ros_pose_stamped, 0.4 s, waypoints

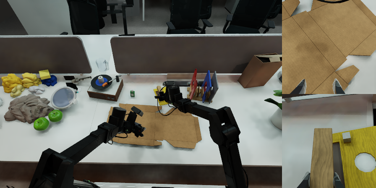R 581 -37 79, 78 33 -54, 22 -94 -26, 26. L 313 93 118, 37 -67 -65, -69 -67 29, 30. Camera -66 76 819, 66 3 -75, 2 -100 -2
right_pose: {position: {x: 0.5805, y: -0.0372, z: 0.0792}, orientation: {x: -0.875, y: -0.040, z: -0.451, w: 0.169}}
right_gripper: {position: 0.0258}
left_pose: {position: {x: 0.3126, y: 0.0932, z: 0.1184}, orientation: {x: 0.856, y: -0.299, z: 0.315, w: 0.279}}
left_gripper: {position: 0.0305}

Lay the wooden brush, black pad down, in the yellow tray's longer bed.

right_pose: {position: {x: 0.5991, y: -0.0350, z: 0.0427}, orientation: {x: -0.885, y: -0.116, z: -0.448, w: 0.060}}
right_gripper: {position: 0.0000}
left_pose: {position: {x: 0.2925, y: 0.1143, z: 0.1059}, orientation: {x: 0.841, y: -0.412, z: 0.314, w: 0.158}}
left_gripper: {position: 0.0300}
